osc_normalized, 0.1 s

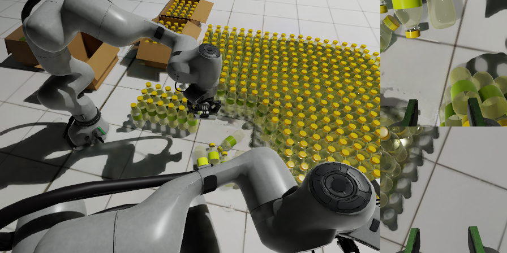R 250 -628 384, 38 -28 -88, -56 -83 2, 52. L 357 -83 235, 3 5 -100, -71 70 1, 53. Camera -87 -467 953, 41 43 -81, 72 -69 0

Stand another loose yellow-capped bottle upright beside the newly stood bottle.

[0.000, 0.000, 0.000, 0.000, 0.000, 0.000, -0.14, 0.027, -0.030, -0.082, -0.053, 0.044, 0.019, -0.15]
